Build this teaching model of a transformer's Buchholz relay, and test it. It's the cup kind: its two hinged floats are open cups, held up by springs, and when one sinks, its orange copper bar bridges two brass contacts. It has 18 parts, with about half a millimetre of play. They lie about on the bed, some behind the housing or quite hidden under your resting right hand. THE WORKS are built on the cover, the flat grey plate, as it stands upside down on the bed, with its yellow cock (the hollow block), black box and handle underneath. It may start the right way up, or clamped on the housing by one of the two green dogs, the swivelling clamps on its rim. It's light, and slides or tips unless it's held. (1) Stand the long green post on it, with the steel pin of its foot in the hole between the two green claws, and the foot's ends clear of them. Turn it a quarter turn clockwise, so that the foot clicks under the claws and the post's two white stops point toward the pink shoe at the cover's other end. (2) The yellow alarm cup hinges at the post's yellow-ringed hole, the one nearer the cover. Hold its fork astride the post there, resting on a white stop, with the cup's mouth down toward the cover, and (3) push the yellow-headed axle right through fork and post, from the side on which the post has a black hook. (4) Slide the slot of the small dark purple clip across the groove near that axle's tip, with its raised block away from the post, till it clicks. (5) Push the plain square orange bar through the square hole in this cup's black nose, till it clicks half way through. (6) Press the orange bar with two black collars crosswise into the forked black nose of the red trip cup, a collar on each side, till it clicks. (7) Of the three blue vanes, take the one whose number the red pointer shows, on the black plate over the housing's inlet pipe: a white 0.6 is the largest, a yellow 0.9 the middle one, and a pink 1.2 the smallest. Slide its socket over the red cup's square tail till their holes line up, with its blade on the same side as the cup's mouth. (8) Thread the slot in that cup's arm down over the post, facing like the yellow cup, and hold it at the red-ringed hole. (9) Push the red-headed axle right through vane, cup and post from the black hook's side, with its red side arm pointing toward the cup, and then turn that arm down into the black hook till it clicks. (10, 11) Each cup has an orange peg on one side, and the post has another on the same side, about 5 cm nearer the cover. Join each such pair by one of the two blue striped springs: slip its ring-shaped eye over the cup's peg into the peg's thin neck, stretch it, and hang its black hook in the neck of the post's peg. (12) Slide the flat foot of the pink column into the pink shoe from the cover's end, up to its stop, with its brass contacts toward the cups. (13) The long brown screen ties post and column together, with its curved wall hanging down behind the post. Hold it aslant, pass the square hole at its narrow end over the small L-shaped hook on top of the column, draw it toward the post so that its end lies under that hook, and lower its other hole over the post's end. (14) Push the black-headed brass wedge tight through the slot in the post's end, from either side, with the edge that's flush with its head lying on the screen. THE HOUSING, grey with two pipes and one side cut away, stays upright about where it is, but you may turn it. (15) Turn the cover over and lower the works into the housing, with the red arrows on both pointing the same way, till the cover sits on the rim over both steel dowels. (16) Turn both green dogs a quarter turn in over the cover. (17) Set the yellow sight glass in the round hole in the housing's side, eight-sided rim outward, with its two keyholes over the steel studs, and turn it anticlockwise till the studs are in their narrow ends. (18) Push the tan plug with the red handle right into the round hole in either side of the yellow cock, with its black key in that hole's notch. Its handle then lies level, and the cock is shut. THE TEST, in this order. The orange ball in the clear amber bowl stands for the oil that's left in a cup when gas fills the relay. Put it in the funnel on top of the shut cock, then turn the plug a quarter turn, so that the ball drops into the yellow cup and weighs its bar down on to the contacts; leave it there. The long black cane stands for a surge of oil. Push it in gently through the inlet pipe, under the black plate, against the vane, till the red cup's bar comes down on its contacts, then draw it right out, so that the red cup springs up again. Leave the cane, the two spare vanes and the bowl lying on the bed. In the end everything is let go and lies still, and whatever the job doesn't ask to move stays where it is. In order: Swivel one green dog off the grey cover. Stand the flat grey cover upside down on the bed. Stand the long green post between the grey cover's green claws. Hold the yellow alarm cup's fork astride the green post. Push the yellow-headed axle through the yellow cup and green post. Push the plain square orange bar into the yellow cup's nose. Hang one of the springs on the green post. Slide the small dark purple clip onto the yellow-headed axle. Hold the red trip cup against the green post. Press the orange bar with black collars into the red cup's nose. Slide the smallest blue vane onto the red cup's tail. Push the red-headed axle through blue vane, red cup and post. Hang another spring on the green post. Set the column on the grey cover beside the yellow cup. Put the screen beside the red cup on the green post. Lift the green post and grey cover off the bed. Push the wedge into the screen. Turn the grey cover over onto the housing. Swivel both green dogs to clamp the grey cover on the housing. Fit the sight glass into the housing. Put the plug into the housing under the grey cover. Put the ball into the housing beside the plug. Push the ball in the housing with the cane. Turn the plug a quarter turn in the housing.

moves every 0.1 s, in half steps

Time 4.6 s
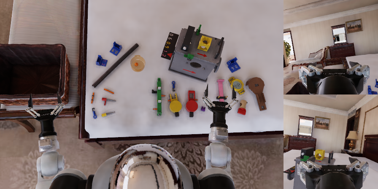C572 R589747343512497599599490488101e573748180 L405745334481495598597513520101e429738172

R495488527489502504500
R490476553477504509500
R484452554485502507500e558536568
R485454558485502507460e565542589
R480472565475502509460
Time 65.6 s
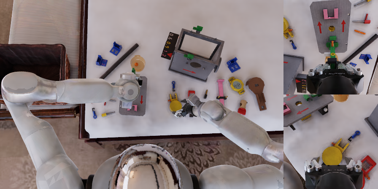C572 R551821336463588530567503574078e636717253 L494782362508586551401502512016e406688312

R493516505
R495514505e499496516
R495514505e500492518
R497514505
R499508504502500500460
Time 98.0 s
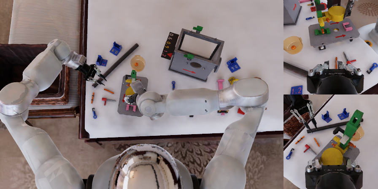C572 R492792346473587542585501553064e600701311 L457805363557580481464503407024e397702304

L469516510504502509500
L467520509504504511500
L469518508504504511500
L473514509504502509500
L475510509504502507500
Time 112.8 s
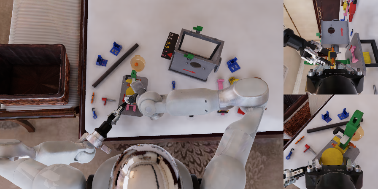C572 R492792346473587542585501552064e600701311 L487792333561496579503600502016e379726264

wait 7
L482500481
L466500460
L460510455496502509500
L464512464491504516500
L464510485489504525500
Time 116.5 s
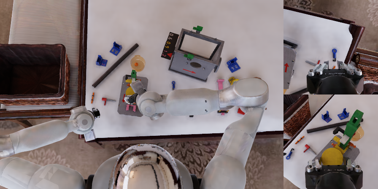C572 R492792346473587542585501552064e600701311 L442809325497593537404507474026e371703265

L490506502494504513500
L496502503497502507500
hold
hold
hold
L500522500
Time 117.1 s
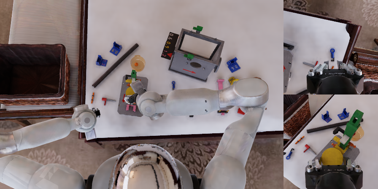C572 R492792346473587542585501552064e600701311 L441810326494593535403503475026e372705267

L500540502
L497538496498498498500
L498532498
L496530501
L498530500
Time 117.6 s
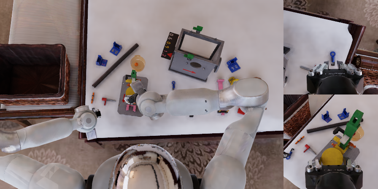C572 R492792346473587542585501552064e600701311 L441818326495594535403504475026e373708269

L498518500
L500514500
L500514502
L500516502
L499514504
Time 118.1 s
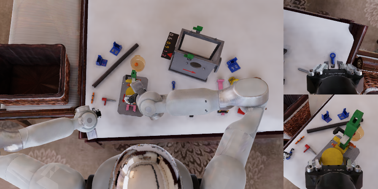C572 R492792346473587542585501552064e600701311 L441821327495594535403504475026e374709270

L498516502
L498516502
L500512500500500500474
L500504500500500500474
L502502498500500500483
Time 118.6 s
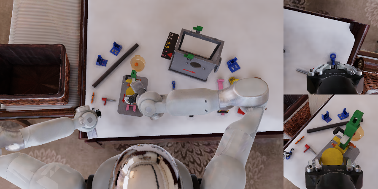C572 R492792346473587542585501552064e600701311 L441823328495594535403504475010e375710270

L502502498500500500490
L502502498500500500490
L500502498500500500490
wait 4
L502470498
L502440498
L515436513493492497490
L525450524487484494490
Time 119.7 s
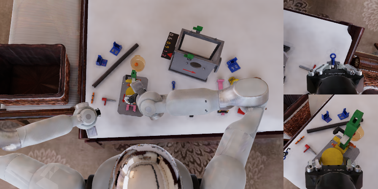C572 R492792346473587542585501552064e600701311 L442815326494595529405503470010e374708271

L536464538484480493490
L537472542482478491490
L539476541479476488490
L535478542479476486490
L532478540480476483490
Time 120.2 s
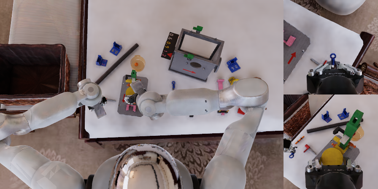C572 R492792346473587542585501552064e600701311 L452810332501600508413505450010e380710281

L530480539480476482490
L530482537482478481490
L529482535482478479490
L529482531481480477490
L525482534483480477490
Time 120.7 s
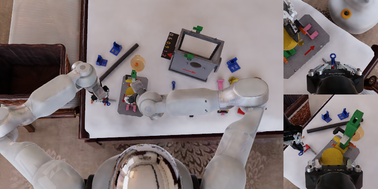C572 R492792346473587542585501552064e600701311 L460806338520598491426509433010e384712286

L527484531483480475490e507494515
L526486528485480474490e507494513
L520486531485480474490
L524486528484482473490
L525488526486482472490
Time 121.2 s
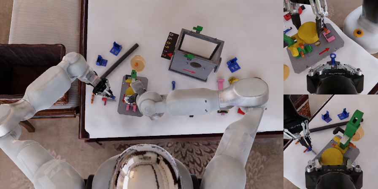C572 R492792346473587542585501552064e600701311 L468802344546587483442515420010e386713288

L525490524486482472490
L525490522486482470490
L525490524488480470490
L523490522488480470490
L522488520488482470490
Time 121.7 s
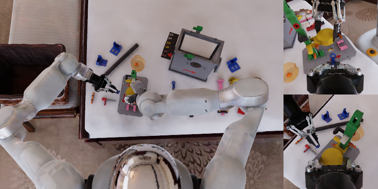C572 R492792346473587542585501552064e600701311 L475799349571569483461518410010e388718287

L523490522490482469490
L523490522492482469490
L513496512495490483490
L510498510495490485490
L519488513496490480490
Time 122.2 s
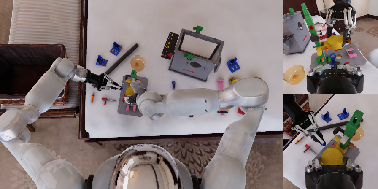C572 R492792346473587542585501552064e600701311 L480797353585551489476519405010e390724286

L514496509494490481490
L510496508498494488490
L507496507498494490490
L510490510497492486490
L512494510497492484490
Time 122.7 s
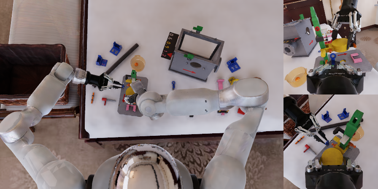C572 R492792346473587542585501552064e600701311 L483796355591540493485518403010e391728284

L512496510497492486490
L509496506498494490490
L503496504
L500496502
L500496502
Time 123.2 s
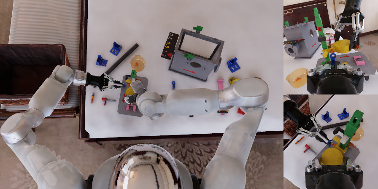C572 R492792346473587542585501552064e600701311 L484796355594535496489518402010e392730284

L502496502
L502496502
L502496502
L502496502
L502496502
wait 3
L504496499
L510496498
L510496500
L510498500
L506500499
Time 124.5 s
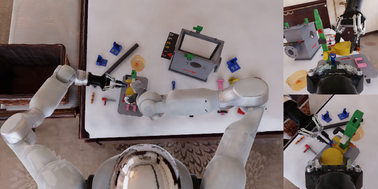C572 R492792346473587542585501552064e600701311 L486795355594534496489518402010e393730284

hold
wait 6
L500502502
L500502502498498500490
L500502502
L502502498
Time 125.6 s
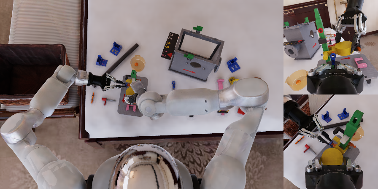C572 R492792346473587542585501552064e600701311 L486795356594535497490517402010e393730284

hold
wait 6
L504500499
L506500499500500498490
L508500498
L510502498
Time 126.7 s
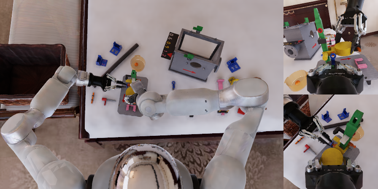C572 R492792346473587542585501552064e600701311 L487795355594534497490517402010e393730284

L510502498
L510502498
L510506498
L506510499e512516500
L500514500e514518499
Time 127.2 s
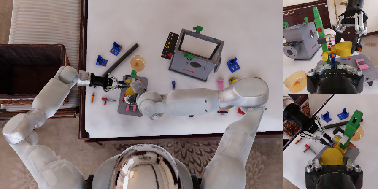C572 R492792346473587542585501552064e600701311 L489796355594534497490517402010e394732284

L500514500
L500518500
L500518500
L500512500
L500508500
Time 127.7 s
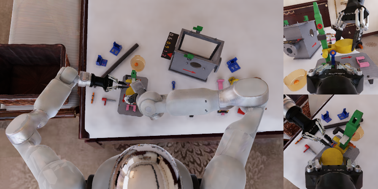C572 R492792346473587542585501552064e600701311 L489798356594534497491517402010e396734284

L500504498
hold
hold
hold
L500504498
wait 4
L499502504512502500490
L500502510526504497490
L500500510528502497490
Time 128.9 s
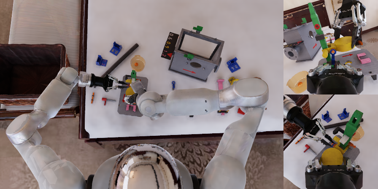C572 R492792346473587542585501553064e600701311 L489799357594533499489529405010e396734283

L500498508524500497490
L501494506524500495490e500522478
L502496508524500495490e505526475
L501494504514498497490
L500494498
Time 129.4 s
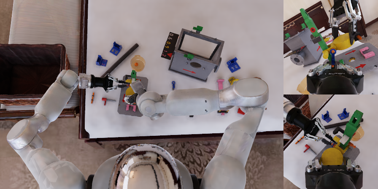C572 R492792346473587542585501553064e600701311 L489799358595531505490545411011e396738280

L499492496
L497492496e502512487
L498494498e504514489
hold
hold
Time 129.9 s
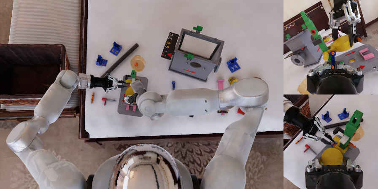C572 R492792346473587542585501553064e600701311 L489798358595531505490545411011e395739278

hold
hold
L500498500502500498490
L502496498
hold
Le503508495
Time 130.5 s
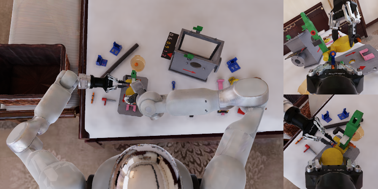C572 R492792346473587542585501553064e600701311 L489797358595530505491546412011e395739277

Le505508495
hold
L500500500500500498514
L500500500500500500508
L500500500500500500506
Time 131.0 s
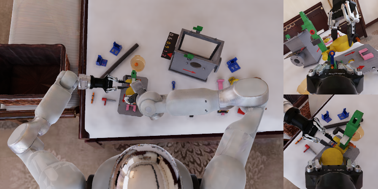C572 R492792346473587542585501552064e600701311 L489798357595530505490545411018e396740277

L500494502
L500494502
L500494502
L500494502
L499496504
L499496504
L500498502
L502496502
L500496502
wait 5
L486494501
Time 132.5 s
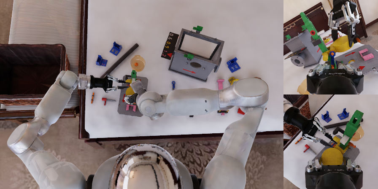C572 R492792346473587542585501552064e600701311 L489797357595530505491545411018e396740276

L474490501
L468490502
L482494503e504510489
L486496501e508516488
L488496500
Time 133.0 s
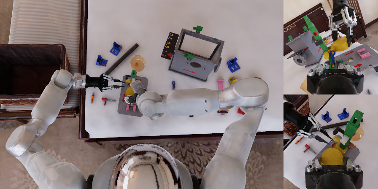C572 R492792346473587542585501552064e600701311 L484795357595530505490546412018e395740275

L485498499
L485498499
L485498499
L484498499e504510491
L488498500e508514490
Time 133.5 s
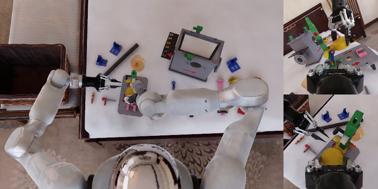C572 R492792346473587542585501552064e600701311 L480794357595530505490546412018e395741273

hold
hold
hold
L502504498
hold
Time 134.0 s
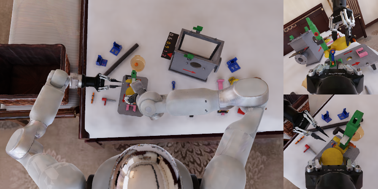C572 R492792346473587542585501552064e600701311 L479794357595530505491546411018e395742273

hold
hold
hold
R500500500500498500514
R500500500500498500510
R504500501500500498509
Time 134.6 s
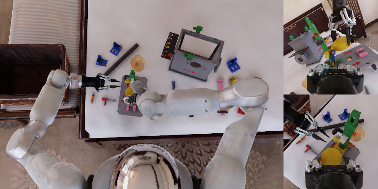C572 R492791346472587542585501553072e600701311 L480794357595530505491546411018e395742273

R506502501
R504502501
hold
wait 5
R508478488 L475466499495500495500
R516454477 L451432498488500490500
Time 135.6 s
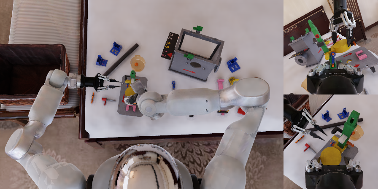C572 R494789345474587541585500553073e601700311 L477790356596527504492542410018e394741273

R534448475498506500500 L441424501480500494507
R551458478496512501500 L455428499476502494507
R540472488498510500500 L473452499485504495506
R547484491496512501462 L489472504487502496500
R561494490494518501462e548506462 L499480504481502498500
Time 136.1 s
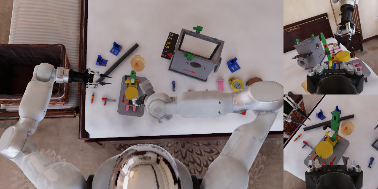C572 R505782341478589541589502545054e609696306 L469778356597522498492526404025e391736274

R576496491492522502472e554506453 L503478504479502498500e499480525
R547500491494514501490 L501484506487502498500e494476520
R548502495496514499500 L514502507488502500500
R561506488494518499500 L531510510482500500500
R575508487492522500500 L543510510479500498500
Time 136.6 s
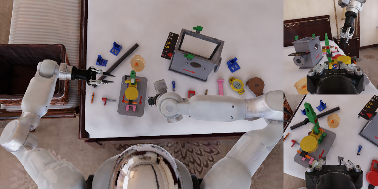C572 R520782339484591538595504530035e619696297 L473777357598520493491510401025e393734280

R549506490494514501500 L528504509487500498500
R547508493494514501500 L533514510492500500500e511490526
R561514488494518501500 L545524513490498500500e518492531
R573516488492522500500 L557534509488500502500
R547512489494512499500 L538520507492500500500
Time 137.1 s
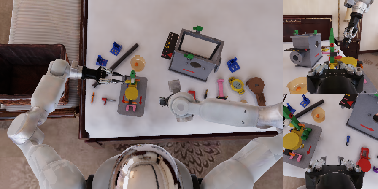C572 R534785337489593535599505516035e627695287 L484782360598519492492500400025e398734285

R547514493496512499500e524506465 L513506504
R563520488494518499500 L499500504
R575524485492522500500 Le494482509
R547516491494514501500 Le492480512
R547518493494514499500 L496500499
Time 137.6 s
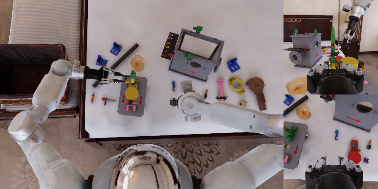C572 R547789335494595531600505504035e633695278 L485782360598519492492499400025e398733287

R559526488492518500500
R573532488492520500500
R549522490494514499500
R549522488494514499500 Le496484509
R559528488494516499500 Le494482511
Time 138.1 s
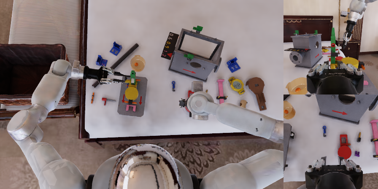C572 R560794333498596527599505490035e636694271 L485782360598518493493500400025e397732288

R573536486492520500500
R547526489494514499500e511508471
R547526489496514499500e509510474
R553534490494516499500
R565538489494518499500
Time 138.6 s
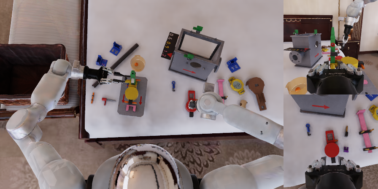C572 R572801331501598522598504478035e639694264 L485782360598519492492500400025e397731288

R545526491496512499500
R539524490496510499500 Le498486509
R533524493496510501500 Le498484511
R535526491496510499500 L500504498
R527522493496508499500
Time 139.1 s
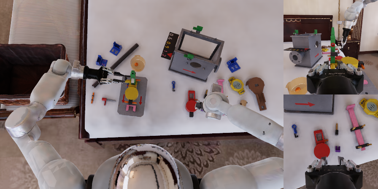C572 R581807330504598518595502469035e640694261 L485782360598519492492500400025e396729289

R521518492498506500500
R517514495498506500500
R517512495
R516510497498504498500
R515512495
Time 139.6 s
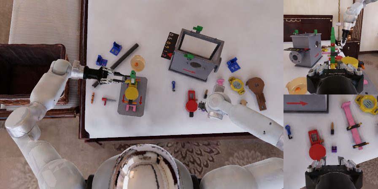C572 R585810329504599517594502466035e640694261 L485782360598519492492500400025e396728290

R515512493498504500500 Le500490508
R509508494 Le498488509
R507504495 L496504499
R503504495 L496502501
R503502495
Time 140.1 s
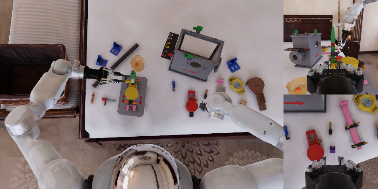C572 R586811329504599516593502464035e640695261 L485782360598519492492500400025e396727290

R503502495
R503502495
R501502496
R502502498
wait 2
R503522505 L516502497
R507538513 L529504494502500500500
R508532509 L529504492
R505528507 L525506491
R504528507 L523508493
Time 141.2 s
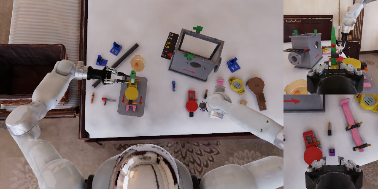C572 R588817331504599516593502464035e639697263 L490783360598519493493501400025e397728291

R503528505 L523506493
R503516504 L515504493
R500514502 L513504495
R501514504 L513506495
R500516502 L517506495
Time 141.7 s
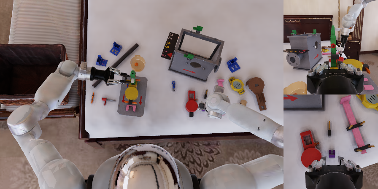C572 R588821332504599516593502464035e638698265 L493783359598519493492501400025e398728291

R500514502 L515506495
R500516502 L515504495
R500516502 L515504495
R500510502500500500465 L511504494500500500474
R500504500500500500465 L505504495500500500474
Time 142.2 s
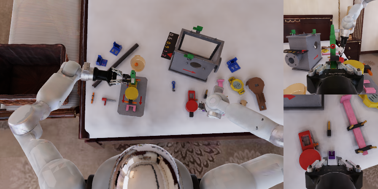C572 R589824332504599516593502464022e637699266 L496783359598519493493501400016e398729291

R498504500500500500476 L501504496500500500484
R498502498500500500482 L500504498500500500485
R498502498500500500482 L500504498500500500485
R498502498500500500482 L502504498
L502504498
L500504498
L500504498
L502504498
L502504498
L500504498
L500504498
L502504498
L502504498
L500504498
L500504498
L502504498
L502504498
R498472498 L500504498
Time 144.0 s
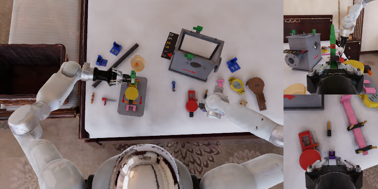C572 R588824332505599515593501464019e638699266 L496783359598518493492501400016e398729291

R498442498 L500504498
R480436512504498511490 L502504498
R462446522506498521490 L502504498
R449462520508498529490 L500504498
R438470525511496535490 L500504498
